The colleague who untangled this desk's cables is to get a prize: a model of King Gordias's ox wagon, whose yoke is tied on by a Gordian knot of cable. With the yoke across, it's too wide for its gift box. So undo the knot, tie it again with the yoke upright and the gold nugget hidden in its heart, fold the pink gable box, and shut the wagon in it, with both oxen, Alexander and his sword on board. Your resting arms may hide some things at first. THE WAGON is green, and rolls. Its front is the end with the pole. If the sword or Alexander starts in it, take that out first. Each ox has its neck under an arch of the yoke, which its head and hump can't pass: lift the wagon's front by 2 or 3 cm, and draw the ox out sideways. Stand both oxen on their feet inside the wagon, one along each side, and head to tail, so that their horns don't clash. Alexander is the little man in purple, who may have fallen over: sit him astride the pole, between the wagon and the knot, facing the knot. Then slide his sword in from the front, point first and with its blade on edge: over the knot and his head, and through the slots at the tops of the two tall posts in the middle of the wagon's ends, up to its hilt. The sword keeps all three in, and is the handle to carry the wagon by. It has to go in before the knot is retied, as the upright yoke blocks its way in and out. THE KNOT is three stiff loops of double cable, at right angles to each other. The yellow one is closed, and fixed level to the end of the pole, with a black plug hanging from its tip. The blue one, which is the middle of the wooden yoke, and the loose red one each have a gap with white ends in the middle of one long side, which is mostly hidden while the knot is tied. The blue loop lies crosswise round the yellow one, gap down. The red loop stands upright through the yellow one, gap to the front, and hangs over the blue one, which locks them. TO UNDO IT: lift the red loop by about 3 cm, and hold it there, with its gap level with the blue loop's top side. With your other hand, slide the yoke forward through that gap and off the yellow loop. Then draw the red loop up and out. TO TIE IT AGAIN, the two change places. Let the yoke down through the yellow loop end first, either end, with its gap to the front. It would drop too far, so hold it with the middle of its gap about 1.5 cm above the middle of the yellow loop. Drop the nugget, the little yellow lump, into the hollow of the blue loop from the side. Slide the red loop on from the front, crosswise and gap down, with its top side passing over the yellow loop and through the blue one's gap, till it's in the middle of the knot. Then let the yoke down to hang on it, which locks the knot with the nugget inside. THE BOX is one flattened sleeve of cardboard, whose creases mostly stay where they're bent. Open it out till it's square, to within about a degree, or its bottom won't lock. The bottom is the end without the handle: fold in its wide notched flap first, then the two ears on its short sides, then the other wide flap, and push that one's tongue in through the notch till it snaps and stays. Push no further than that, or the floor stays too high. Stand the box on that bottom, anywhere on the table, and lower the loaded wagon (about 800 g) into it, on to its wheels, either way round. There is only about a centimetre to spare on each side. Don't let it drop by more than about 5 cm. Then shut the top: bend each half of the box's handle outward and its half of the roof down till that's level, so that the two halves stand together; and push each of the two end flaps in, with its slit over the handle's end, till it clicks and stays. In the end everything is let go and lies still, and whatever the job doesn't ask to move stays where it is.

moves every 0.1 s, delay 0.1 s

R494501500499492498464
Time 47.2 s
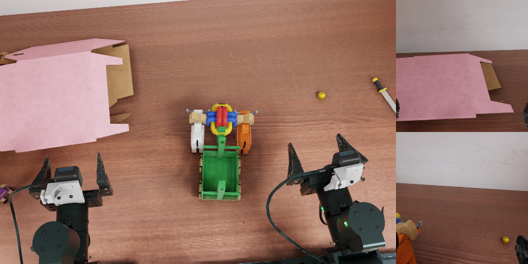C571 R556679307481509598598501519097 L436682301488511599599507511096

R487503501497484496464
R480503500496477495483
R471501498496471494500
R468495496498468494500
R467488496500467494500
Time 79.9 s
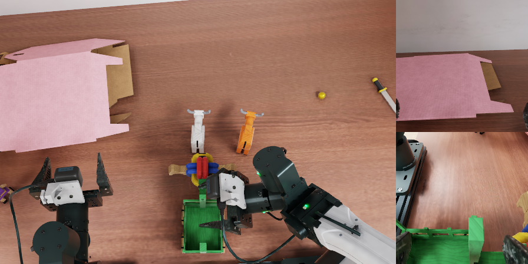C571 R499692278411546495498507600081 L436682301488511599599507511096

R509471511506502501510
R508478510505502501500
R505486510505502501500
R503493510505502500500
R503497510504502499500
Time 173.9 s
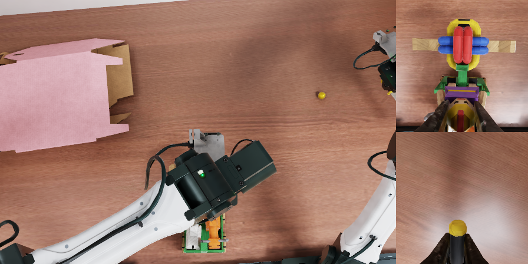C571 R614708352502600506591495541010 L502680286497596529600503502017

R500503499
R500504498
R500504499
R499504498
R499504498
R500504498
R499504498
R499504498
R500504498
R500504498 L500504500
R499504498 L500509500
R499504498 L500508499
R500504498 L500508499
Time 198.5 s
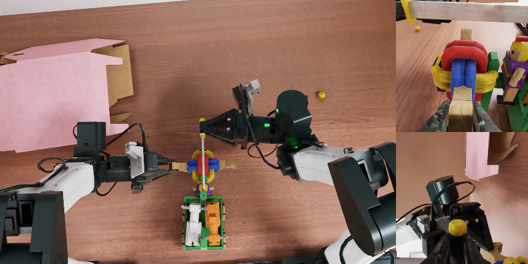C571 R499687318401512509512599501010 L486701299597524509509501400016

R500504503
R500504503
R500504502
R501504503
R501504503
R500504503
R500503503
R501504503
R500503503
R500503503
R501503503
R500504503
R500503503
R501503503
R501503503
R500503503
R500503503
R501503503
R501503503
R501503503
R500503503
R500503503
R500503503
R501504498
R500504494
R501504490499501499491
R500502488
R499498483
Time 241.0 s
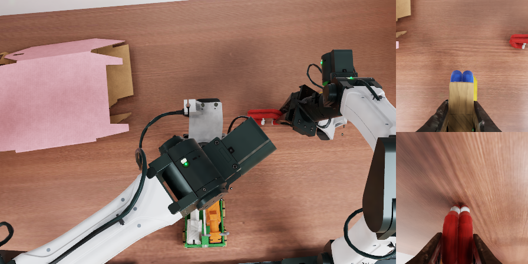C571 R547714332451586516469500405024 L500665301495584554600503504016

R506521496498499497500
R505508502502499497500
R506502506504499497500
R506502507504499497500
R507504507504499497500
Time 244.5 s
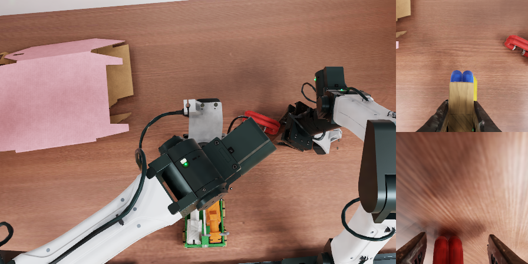C571 R547725327452587508470493405050 L500665301496584554600503504016

R509468511506500498540
R519447513507500496540
R528443530507500489495
R533447552510499482495
R524462546511499485495
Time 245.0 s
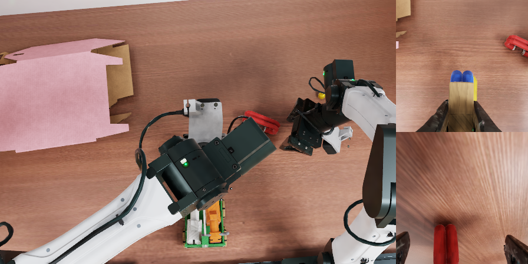C571 R552717327457590503469488406077 L500665301496584554600503504016

R525477539505500482495
R527483535499501479495
R532481545499501475495
R533479548500501474495
R530478545501501474495
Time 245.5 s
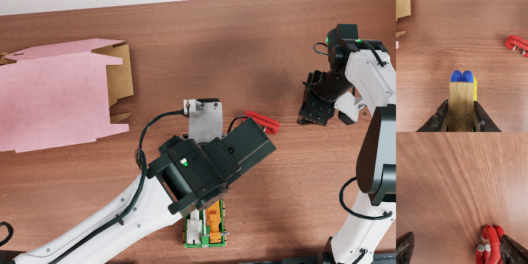C571 R563713339480598497467491406069 L500665301496584554600503504016

R527479541501501476495
R523479534502501479495
R518486528504501484500
R513491521505501488500
R509493517505501492500
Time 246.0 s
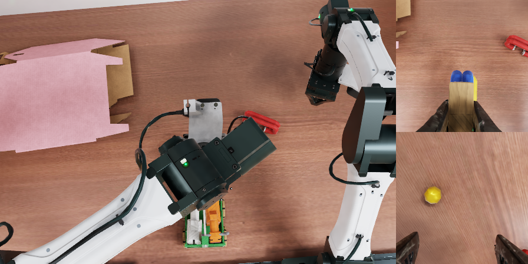C571 R573714349506599490465493406062 L500665301496584554600503504016

R506493516505501494500
R504490517506501495500
R504489518506501495500
R504488518507500495500
R504489518507500496500
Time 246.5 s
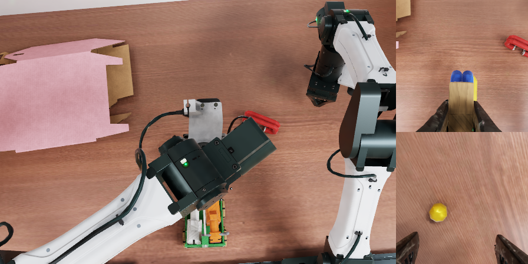C571 R575717350510599488465492407062 L500665301496584554600503504016

R503489517506500496500
R502488516506500497500
R501486516507501498500
R500483516508501498500
R499483516507500498500
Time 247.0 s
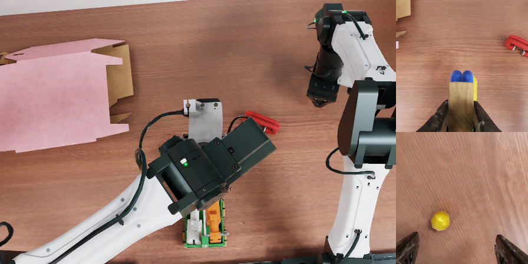C571 R576719350513598486465492407062 L500665301496584554600503504016

R499483515507500498500
R499483516508500498500
R499483516508500499500
R499483514507500499500
R498483514507500499500
R498483514507500499500
R498483514507500499500
R498483514507500499500
R498483514507500499500
R499484513506500499500
R499487509505500499500
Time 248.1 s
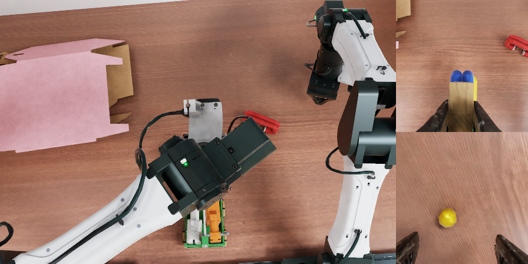C571 R577718352513598489465494407062 L500665301496584554600503504016

R499491505503500499500
R499492503
R499492503
R499492504
R499493503
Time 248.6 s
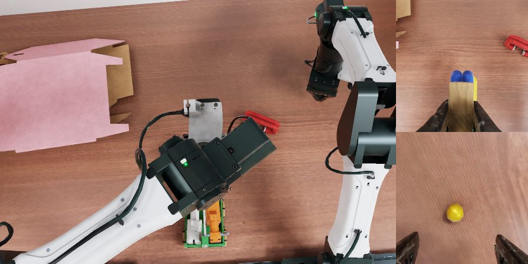C571 R576717353514599491465496407062 L500665301496584554600503504016

R499493503
R499493503
R499493503
R499493503
R499493503
R500494503
R500494502
R500495502
R500495502
R500495502
R500495501
R500495501
R500496501
R500496501
R500496501
R500496501
R500496501
R500496501
R500496501
R500496500
R501500500501500500495
R503504499501500500495
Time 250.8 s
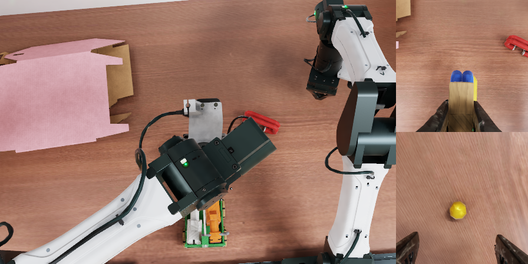C571 R576716354514599492465497407061 L500665301496584554600503504016

R504508497500500500495
R505512494499500500495
R506517490498500500495
R506518489497500500495
R506517488496500500495
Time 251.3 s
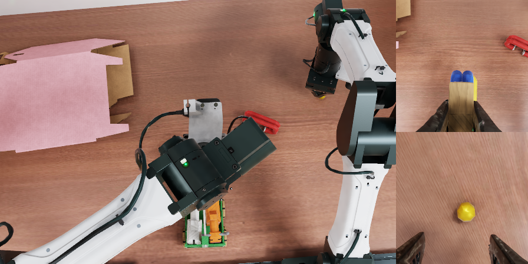C571 R576720356515599495465500406050 L500665301496584554600503504016

R506512490497500500495
R506513490497500500495
R506514489496500501495
R506515489496500501495
R507517489496500501495
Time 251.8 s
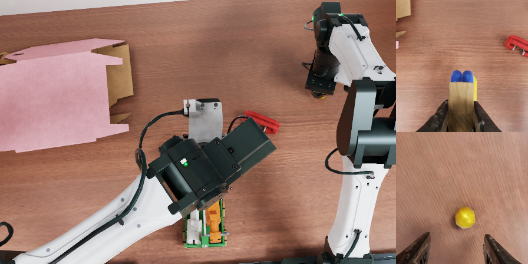C571 R576721356515599496465501406042 L500665301496584554600503504016

R507519488495500501495
R507517487495500500495
R507515487495500501495
R507515487495500501500
R507513488495500501500
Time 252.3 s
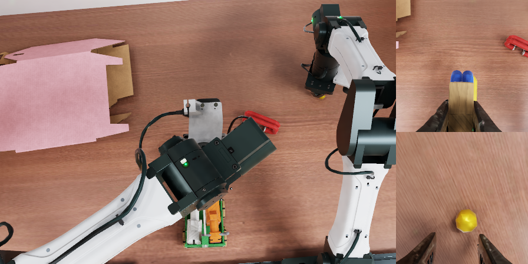C571 R576723356515599497465502406033 L500665301496584554600503504016

R507513488495500501500
R507512488495500500500
R507512488495500501500
R507512488495500501500
R507512488495500501500
R507512488495500501500
R507512488495500501500
R505511490496500500500
R502508493497500500500
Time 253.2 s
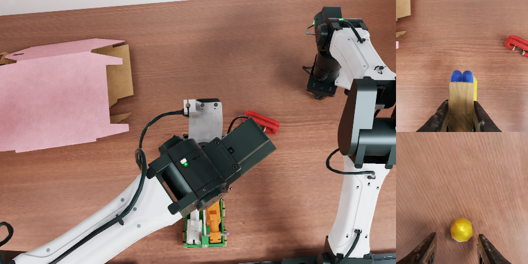C571 R578724354515599495464500407033 L500665301496584554600503504016

R500506496
R500505498
R500505498
R500505498
R500505498
R500505498
R500505498
R500504498
R500502499
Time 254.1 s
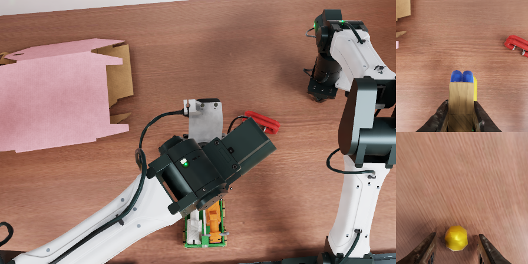C571 R578726353515599493464498407033 L500665301496584554600503504016

hold
hold
R500501499500500500495
R500501499500500500495
R500500499500500500492
R500500500500500500492
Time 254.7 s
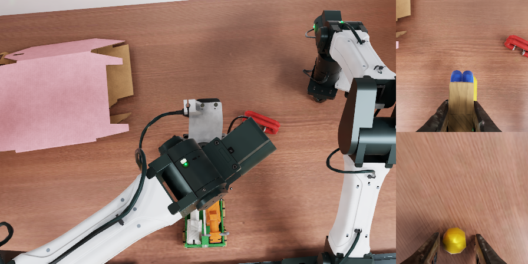C571 R578726353515599492464498407025 L500665301496584554600503504016

R500500500500500500492
R500500500500500500492
R500499500500500500492
R500499500500500500493
R500500500500500500495
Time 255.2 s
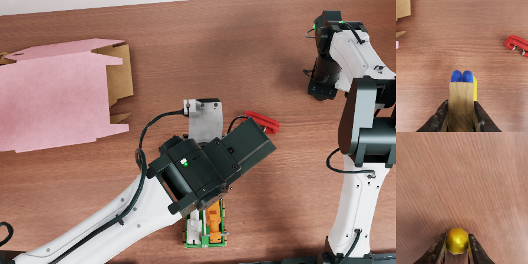C571 R578726353515599492464498407016 L500665301496584554600503504016

R500500501500500500495
R500500501500500500506
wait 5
R499476501
R499452501501499501500
R491450507505492505500
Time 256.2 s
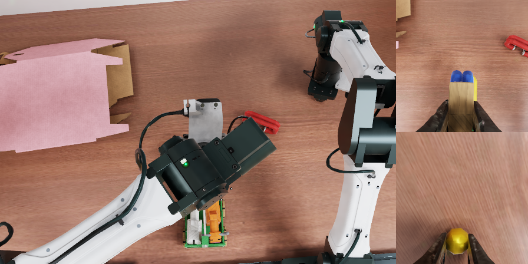C571 R578724351514598489465495407016 L500665301496584554600503504016

R484456514510485509500
R477464511511480513500
R472467510511477514500
R470471505511475515500
R469476502510474515500
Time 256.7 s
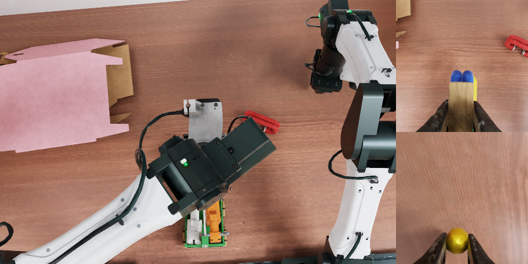C571 R574716354506600496482497402016 L500665301496584554600503504016

R467477500510474514500
R466476500511473514500
R464474499512473513500
R463473499513472513500
R463472498513472513500
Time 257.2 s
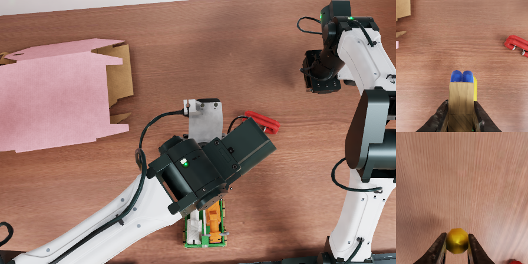C571 R566714354490599506514508401016 L500665301496584554600503504016

R464472497513472513500
R465472496514472512500
R464472496515472512500
R464470495516473512500
R464470494516473512500
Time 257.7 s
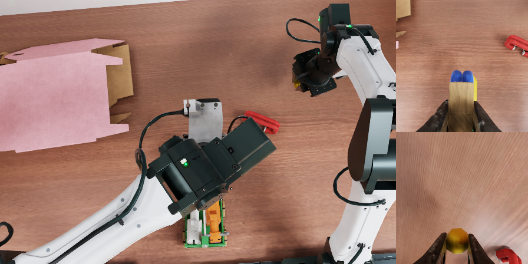C571 R557711354475596514541523412016 L500665301496584554600503504016

R465469492517473511500
R465469492517473511500
R465469491518473510500
R466469490518473510500
R466469488519473510500
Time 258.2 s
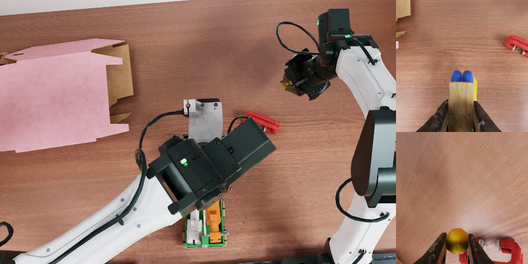C571 R549707352461590520561542433016 L500665301496584554600503504016

R467468488519473510500
R467468487520473510500
R467468486520473510500
R467468485521473510500
R468469484521474509500
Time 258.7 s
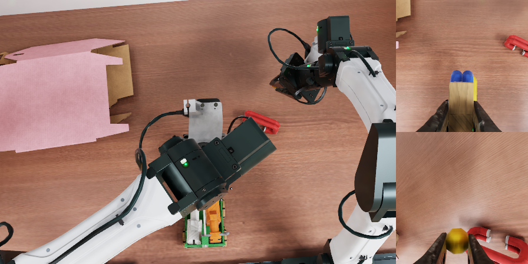C571 R542702349448582525573557462016 L500665301496584554600503504016

R469472483522474509500
R469476482522474509500
R470481481522475509500
R470483479522475509500
R471483477522475509500
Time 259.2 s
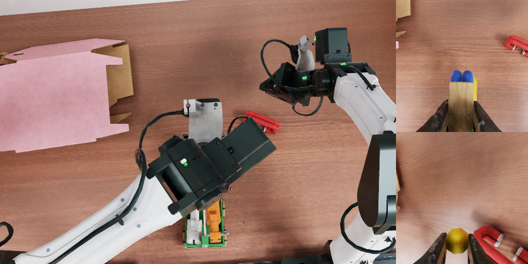C571 R536701346438573528575566494016 L500665301496584554600503504016

R471482477522475509500
R472482476523476509500
R473481474524476509500
R474481472524476509500
R475481471524476509500
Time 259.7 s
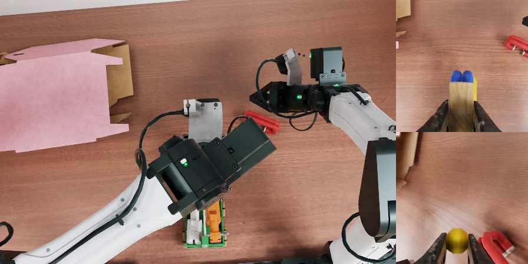C571 R530703340426561528567567532016 L500665301496584554600503504016

R476481470524477509500
R477481468524477509500
R478480467525478509500
R478480466525478509500
R479480465525478509500
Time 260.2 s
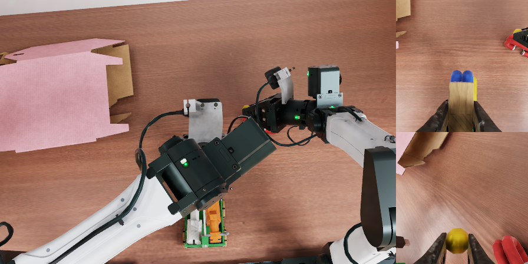C571 R525703333418551526555558560016 L500665301496584554600503504016

R480481464525478509500
R482481462525478509500
R482481461525479510500
R483480460526479510500
R485481458525479510500
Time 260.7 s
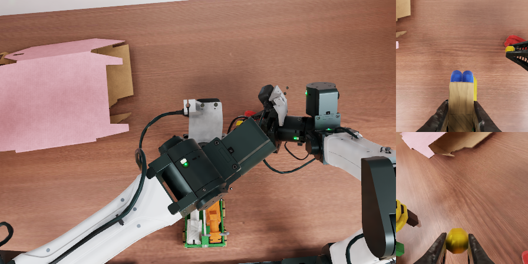C571 R521703323410539521537539584016 L500665301496584554600503504016

R487482459524480510500
R488482462523482509500
R489482466519484508500
R490483474513488507500
R492483477512489507500
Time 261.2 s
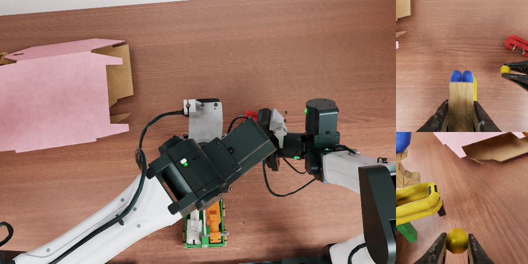C571 R518701313405528515520516597016 L500665301496584554600503504016

R492485477510490506500
R493486476510490506500
R493485477510490506500
R493486480507491506500
R493486480507491506500
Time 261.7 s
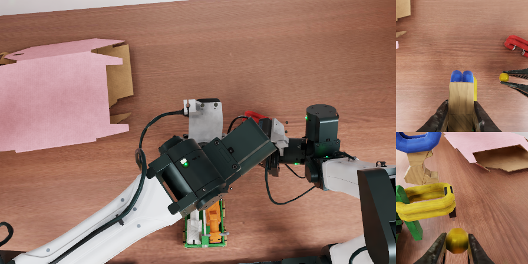C571 R518701310404525513515509598016 L500665301496584554600503504016

R494487479508491505500
R494488479507491505500
R494487482506492505500
R494487484504493504500
R494487485503493504500
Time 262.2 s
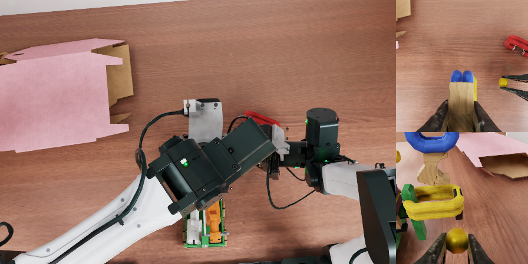C571 R517700308403523511512503599016 L500665301496584554600503504016

R495488486503494504500
R495488486502494504500
R495488486502494504500
R495488487502494504500
R495488487502494504500
R495488487502494504500
R495488487502494504500
R495489487502494504500
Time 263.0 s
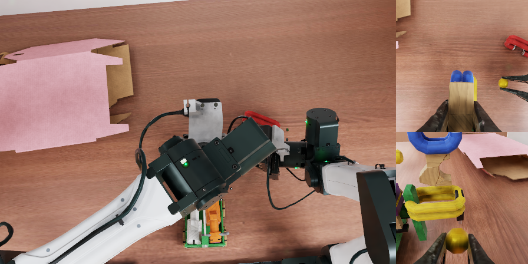C571 R517700307403522510511502599016 L500665301496584554600503504016

R496491489501495503500
R498495492500497502500
R498496494
R498497495
R498497495
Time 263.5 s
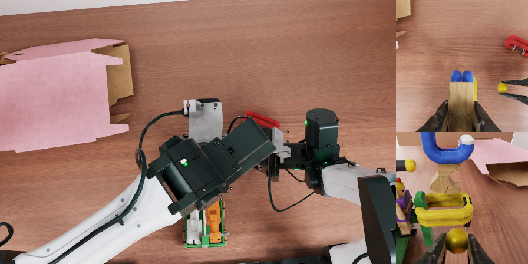C571 R516698305402520508508501600016 L500665301496584554600503504016

R499496496
R499496496
R499496496
R499497496
R499497496
R499497496
R499497496
R499497496
R499497496
R499498497
R499499497
R499500498
hold
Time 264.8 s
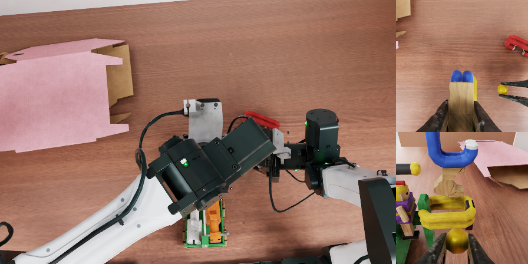C571 R516697305402519507507500600016 L500665301496584554600503504016

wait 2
L502502499500501499490
L503505499
L504508498499502499490
L502506497
L501503497
L501501498
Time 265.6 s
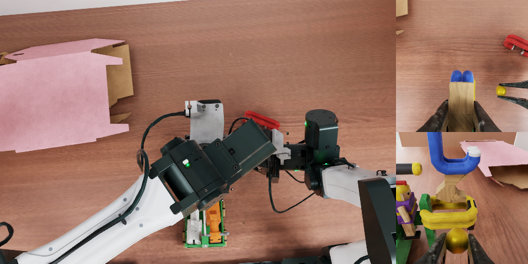C571 R516697304402519506507501600016 L501666301496584554600502504016

L501501498
L501501498
L501501498
L501501498
L501501498
L501501498
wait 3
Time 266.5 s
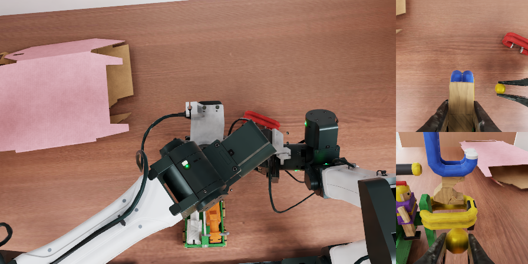C571 R516697304402519506507501600016 L501667301497584554600502503016

hold
L500506500499500500490
L500513500498500500490
L499511500
L498512500497499500490
L498511502497499500490
L498512501497499500490
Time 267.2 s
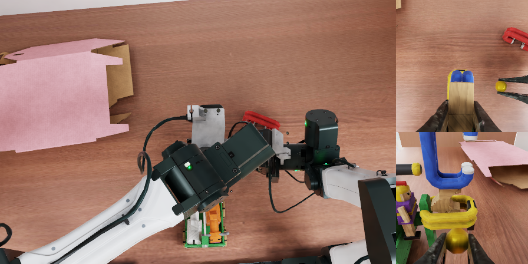C571 R516697304402519506507501600016 L502670300498585552600501502016

L498508502
L498509502497499500490
L499510502497498499490
L499512501497498499490
L498513501496498500490
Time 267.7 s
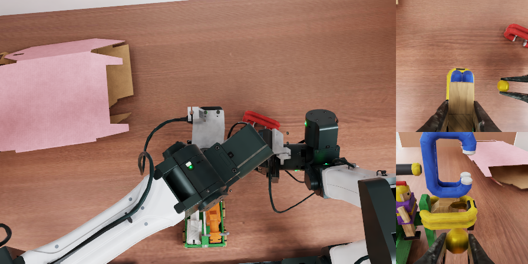C571 R516697304402519506507501600016 L502673300498586551600501501016

L498511501497498500490
L498509501497499500490
L499507501497499500490
L499505501497499500490
L499505501
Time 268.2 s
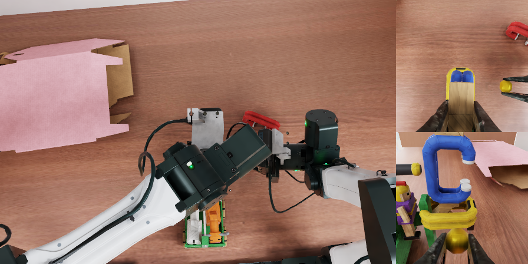C571 R516697304402519506507501600016 L501675301498586551600501502016

L499505501
L499505501
L499505501
L499505501
L500504500
L500504500
L501504500
L501503500
L501503500
L501503500
L501503500
L501503500
L501502500
